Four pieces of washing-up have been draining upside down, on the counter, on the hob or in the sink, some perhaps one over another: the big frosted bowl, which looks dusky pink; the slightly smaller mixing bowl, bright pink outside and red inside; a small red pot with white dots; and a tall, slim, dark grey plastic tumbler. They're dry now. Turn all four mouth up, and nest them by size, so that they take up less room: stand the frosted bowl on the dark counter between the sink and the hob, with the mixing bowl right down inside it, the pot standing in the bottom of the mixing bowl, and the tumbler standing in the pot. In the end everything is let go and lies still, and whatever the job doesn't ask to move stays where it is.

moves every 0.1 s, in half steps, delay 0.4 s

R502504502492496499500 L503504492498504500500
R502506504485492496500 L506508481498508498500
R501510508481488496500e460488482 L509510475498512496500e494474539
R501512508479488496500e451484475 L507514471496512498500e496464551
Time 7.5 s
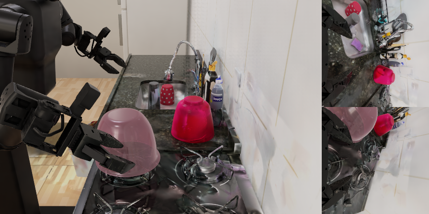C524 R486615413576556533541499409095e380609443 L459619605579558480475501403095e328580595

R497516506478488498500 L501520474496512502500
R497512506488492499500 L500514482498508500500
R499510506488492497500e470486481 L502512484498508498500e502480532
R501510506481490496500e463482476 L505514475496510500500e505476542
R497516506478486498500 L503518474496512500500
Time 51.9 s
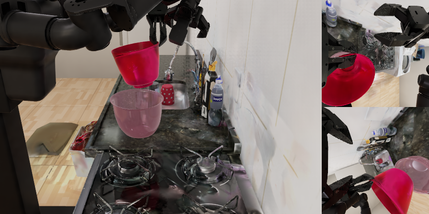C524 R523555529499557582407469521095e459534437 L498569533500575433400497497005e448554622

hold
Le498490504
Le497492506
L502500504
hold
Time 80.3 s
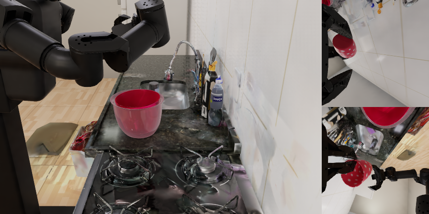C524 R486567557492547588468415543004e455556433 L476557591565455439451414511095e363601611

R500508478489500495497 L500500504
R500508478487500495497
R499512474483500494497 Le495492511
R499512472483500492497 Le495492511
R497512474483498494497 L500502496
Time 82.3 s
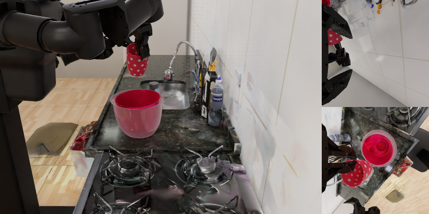C524 R484580532504589545449463578004e457537432 L476557592566455439451414511094e362600613

R498508486485496496497
R499504490492498497497
R501504492492498497497
R499508490489498495497
R499506492490498497497
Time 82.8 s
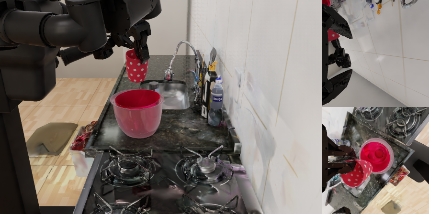C524 R484583529507594532445477580004e458533434 L476557592566455439451414511094e362600613

R499506490492498497497
R499506492492498497497
R499506490492498497497
R499504492492498497497
R499504494494498497497
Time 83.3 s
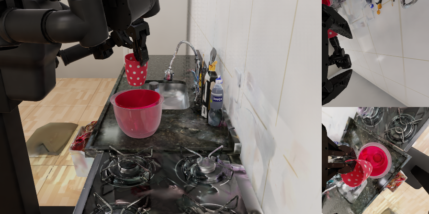C524 R483584526510596525443485581004e458531436 L476557592566455439451414511094e362600613

R498506496494498499497
R499508494
R499508494496498498497
R501508494494498497497
R499508494494500497497
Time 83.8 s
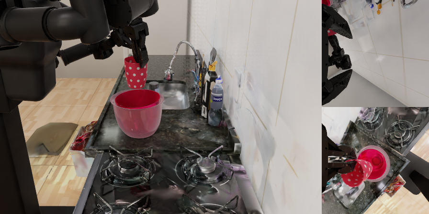C524 R483585524512598518441492581004e459529438 L476557592566455439451414511094e362600613

R500508496496500498497
R502506496
R502502498
Re500490500
hold
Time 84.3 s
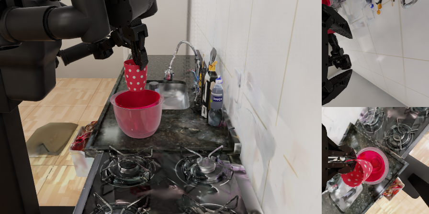C524 R483587523513598514440496580004e459529439 L476557592566455439451414511094e362600613

R504500498
hold
hold
hold
R500512500500500498497
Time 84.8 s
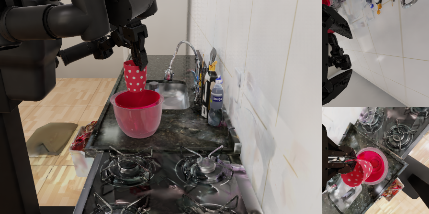C524 R483588523513598514440497580004e459528439 L476557592566455439451414511094e362600613

R498524500
R494532499498500498497
R494532499
R494520499
R496520498500500500497
R498526498500500498497
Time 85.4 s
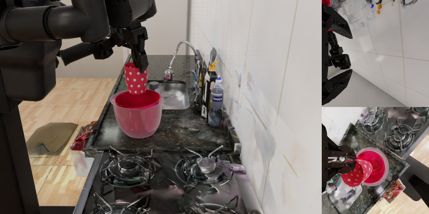C524 R483590523515598513440499580004e459529438 L476557592566455439451414511094e362600613

R494532501500498498497
R492532501
R492532499500500498497
R494532499
R492528499500500498497
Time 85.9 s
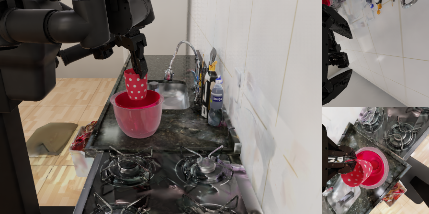C524 R483597523517598513440500580004e459533438 L476557592566455439451414511094e362600613

R496528498
R496530498
R498532498
R498532498
R498532498
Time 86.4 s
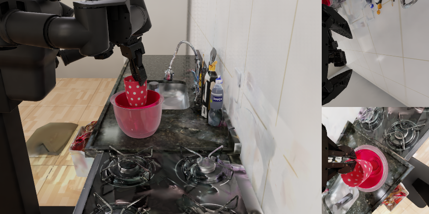C524 R482604523520597513440502580004e459537437 L476557592566455439451414511094e362600613

R500532498
R500528500
R498528500
R498530500
R498532500
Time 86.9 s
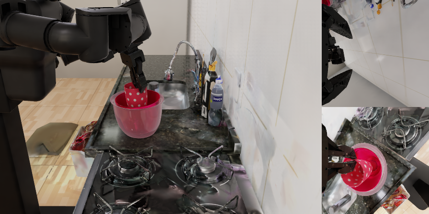C524 R483611523520597513440502580004e459542437 L476557592566455439451414511094e362600613

R498532500
R496530500
R496528500
R498524502
R498518502
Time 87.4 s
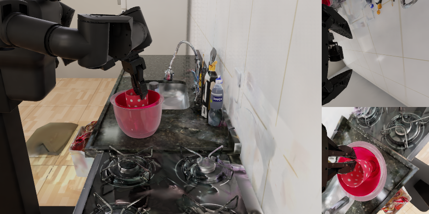C524 R483618523520597513440502580004e459545437 L476557592566455439451414511094e362600613

R498518500
R498518500
R498518500
R498516500
R496514500
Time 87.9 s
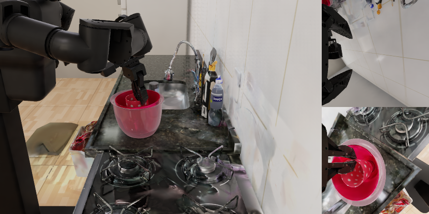C524 R484623523520597513440502580004e458548438 L476557592566455439451414511094e362600613

R496514500
R498512502
R498512502
R498510500
R498510500
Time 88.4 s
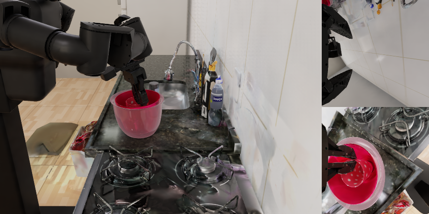C524 R484627523520597513440502580004e458550438 L476557592566455439451414511094e362600613

R498512500
R498512500
R496512500
R498512500
R498508500
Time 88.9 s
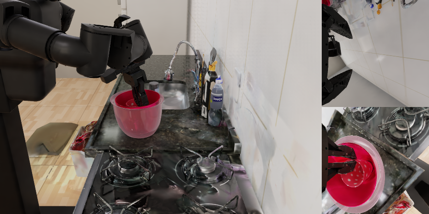C524 R484629523520597513440502580004e458551438 L476557592566455439451414511094e362600613

R498508502
R498510502
R496508500
R496504500
hold
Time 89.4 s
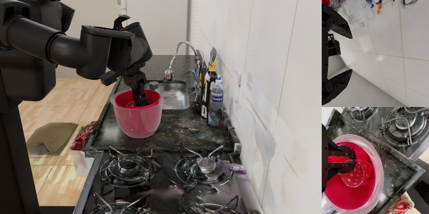C524 R484631523520597513441502580004e458553438 L476557592566455439451414511094e362600613

hold
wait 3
R498500500500500502515
R500500500500500502515
R500500500500500500512
R500500500500500500505
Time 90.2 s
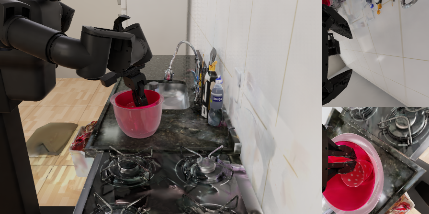C524 R484632523520597512440502580004e458553438 L476557592566455439451414511094e362600613

hold
hold
hold
hold
R500484498
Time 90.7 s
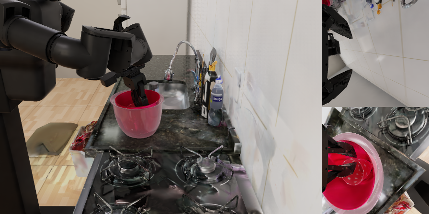C524 R484633523519597513440501580018e458553438 L476557592566455439451414511094e362600613

R498468498
R500442500
R502424500
R504416500
R504416500
R504448500500500496526
R506480499500500496526
R502496500500500500540
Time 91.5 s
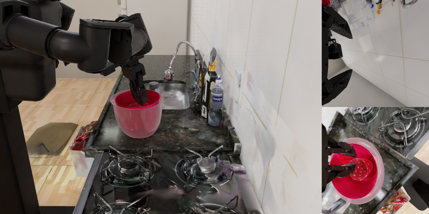C524 R482621523518598512440501580018e458548438 L476557592566455439451414511094e362600613

R502498500500500500533
R502498500500500500540
R500498502500500500535
R500498502500500500524
R500500500500500500512
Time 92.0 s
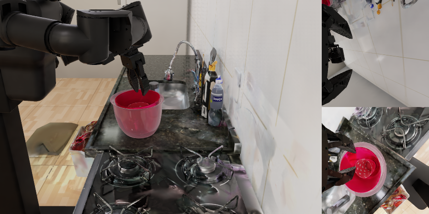C524 R482613523519597512440502580053e459542437 L476557592566455439451414511094e362600613

hold
hold
hold
L508518495507500505500e501496508
L529570489526498519500e501484528
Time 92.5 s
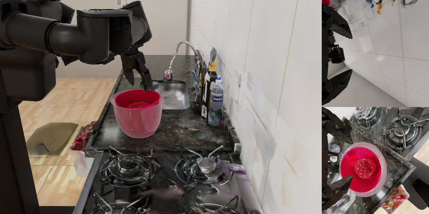C524 R482612523519597512440502580095e459542437 L476557592566455439451414511094e362600613

L551642488551496539500e499466550
L553704506570494553500e504450570
L537744542587492561500e507436580
L514758593600492564500e515424585
L492738644607492559500e525418582
L476692682608494549500e532418571
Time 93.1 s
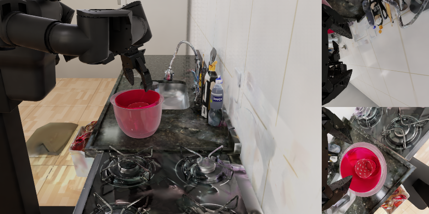C524 R482612523519597512440502580095e459542437 L484579591573487433469406484094e363595620

L471634692601496539500e535422561
L477578678586498529500e537432548
L487538638567500521500e534448533
L493514583540500512500e522470518
L497504528513502505500e507488507
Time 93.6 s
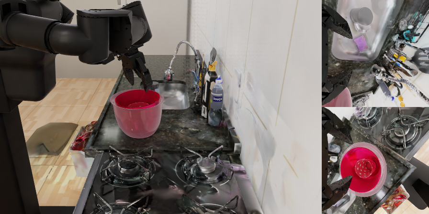C524 R482612523519597512440502580095e459542437 L485638626562574475514458410094e368576639

L497504506
hold
hold
hold
R494486515511504507500e497502492
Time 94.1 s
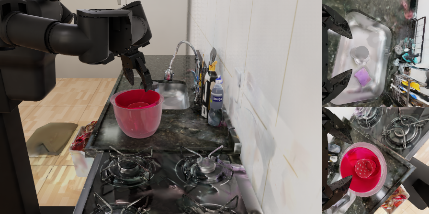C524 R482612523519597512440502580095e459542437 L483645651552585508517499401094e374566646

R477448549537516524500e487510471
R473390581567532541500e476516448
R491332587586540549500e465520433
R519296564589540545500e460520432
R539306530576534534500e461516442
R533370504548522519500e474510463
R518448496519510508500e488504483
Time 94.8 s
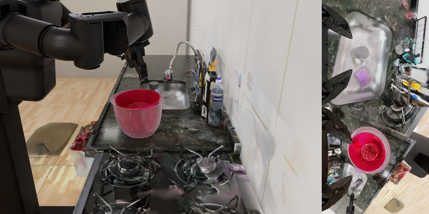C524 R477596536502590544457461581095e456544431 L483645651551585508517499401094e374566646

R502490498
hold
hold
hold
L515526504
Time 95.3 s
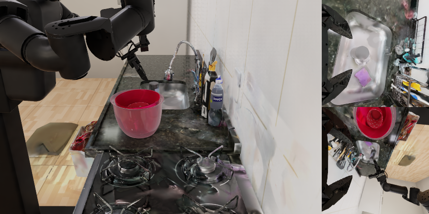C524 R483563542499560580485421559095e449547420 L483646651551585508517499401094e374566646

L529552509
L525554507
L525550507
L529550507
L521536506
L512520503
L508506501500500498460
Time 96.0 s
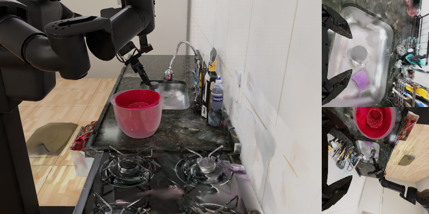C524 R483563542499560580485421559095e449547420 L488654653551585509517499401094e380566647

L504502500500500498460
L502500498500500500460
L500502496500500500460
L500500498500500500460
L498500498500500500460
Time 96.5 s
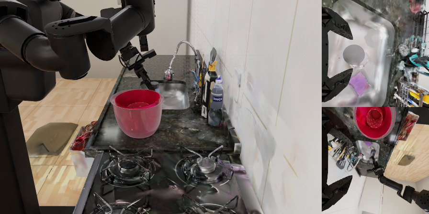C524 R483563542499560580485421559095e449547420 L492661654552585509517500401084e385567647

L498500498500500500460
L500486498
L500472500
L501448492494500497490
L498434482487500495490
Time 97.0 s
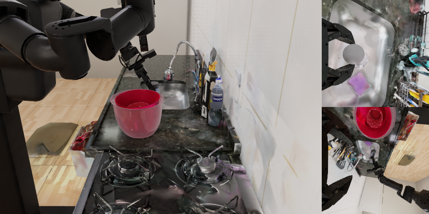C524 R483563542499560580485421559095e449547420 L492661654552585509517500401061e385567647

L496438466477500494490
L493448453469498493490
L490454449467498492490
L490456449465498490490
L490458449465498490490
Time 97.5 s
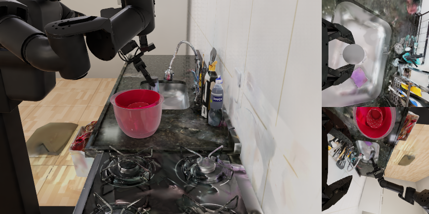C524 R483563542499560580485421559095e449547420 L491650650553585502517492402061e381565648

L491458451467498492490
L490458449467498492490
L493458451467498490490
L491460451465500490490
L491462451465500492490
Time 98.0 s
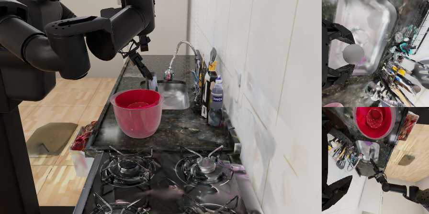C524 R483563542499560580485421559095e449547420 L488639635559577476516460410061e374569645

L491464455467498492490
L491464455465498492490
L491464453465498492490
L491464455465496490490
L491464453465498490490
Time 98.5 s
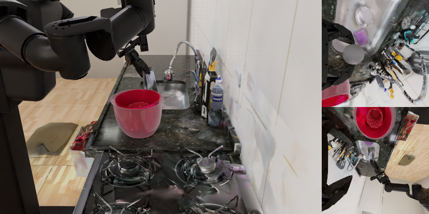C524 R483563542499560580485421559095e449547420 L486628621565561454512432428061e369574641

L493464451465498490490
L495464452465498490490
L493466453465498490490
L493464453465498490490
L493466453465498490490
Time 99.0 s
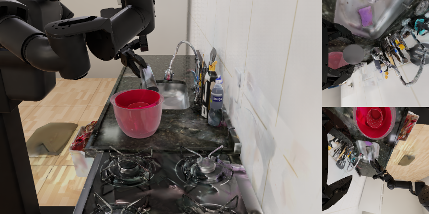C524 R483563542499560580485421559095e449547420 L484619608570537439506411454061e364579636

L495466452465500490490
L495464454465500490490
L495466456465498490490
L493468456465498490490
L493464454465498490490
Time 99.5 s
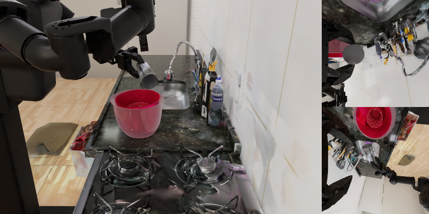C524 R483563542499560580485421559095e449547420 L482610596573509433498401485061e360587628

L495464456464498488490
L495466456464498488490
L495466456465498490490
L493464456463498490490
L493462456462498488490
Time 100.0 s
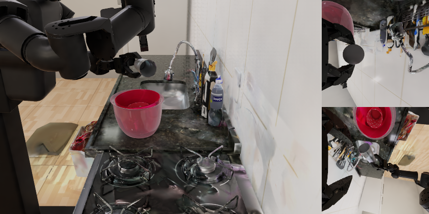C524 R483563542499560580485421559095e449547420 L480601585574481436489402517061e358594618

L493462456464498488490
L495460456467498490490
L496450462481500494490e485496492
L495440470494500497490e478480519
L492466479
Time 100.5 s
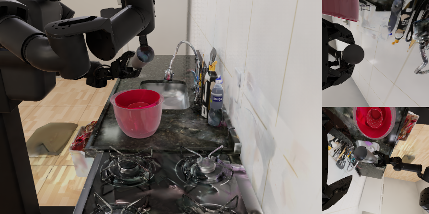C524 R483563542499560580485421559095e449547420 L478592575572454448479414547061e357601605

L493492489
hold
hold
hold
hold
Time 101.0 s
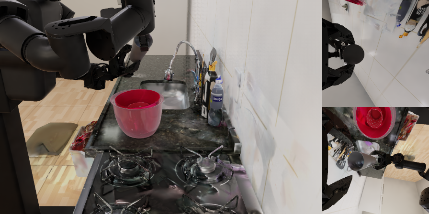C524 R483563542499560580485421559095e449547420 L477582568571446455475421557061e354602602

R497508510
R494514521
R493518525
R492516521 Le499488526
R492516521 Le499486530
R492518523 L498500496
R493520525500500500500
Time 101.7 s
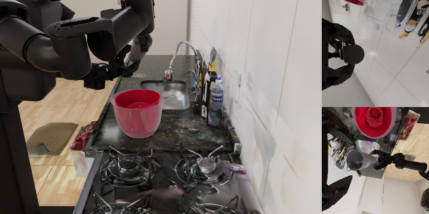C524 R483564545499560580485421559095e450548421 L477582568571446455476421556061e354601602

R494514515
R493510513
R498512514 Le500490520
R495510511500500500460 Le500492518
R498504504500502500460
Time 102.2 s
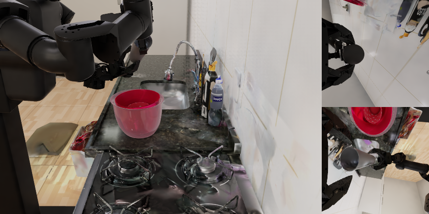C524 R481568550499560580485421559095e451550424 L477582567571446454476421556061e354600605

R500502500500500498460
R498500500502500500460
R500500500500500500460
R498500500500500500460
L500502498500500500534
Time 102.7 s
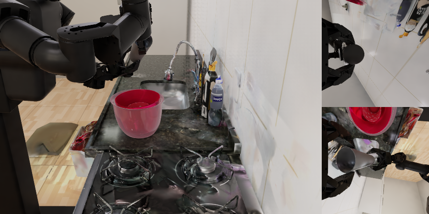C524 R481569553500560580485421559075e452550425 L477582568571446455476421557061e354599607

L500500498500500500534
L500500500500500500531
L500500504500500500517
L500500502500500500505
L502500502
